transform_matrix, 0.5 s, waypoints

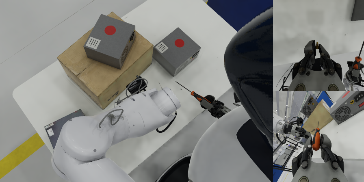R 223 -191 106, 97 23 5, 19 -64 -74, 24. L 342 -35 90, 25 -20 -95, -9 -98 19, 10. Camera 145 224 1082, 27 -23 -93, -66 -76 0
right matrix: 0.139 0.188 0.972 0.223 -0.730 -0.644 0.229 -0.191 0.669 -0.742 0.047 0.106; gripper: 0.024
left matrix: 0.963 -0.089 0.254 0.342 -0.037 -0.978 -0.205 -0.035 0.266 0.188 -0.945 0.090; gripper: 0.010

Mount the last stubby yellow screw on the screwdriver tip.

right matrix: 0.148 0.204 0.968 0.221 -0.728 -0.640 0.246 -0.180 0.670 -0.740 0.054 0.111; gripper: 0.000
left matrix: 0.945 0.110 0.307 0.374 0.189 -0.951 -0.243 -0.092 0.265 0.288 -0.920 0.120; gripper: 0.000
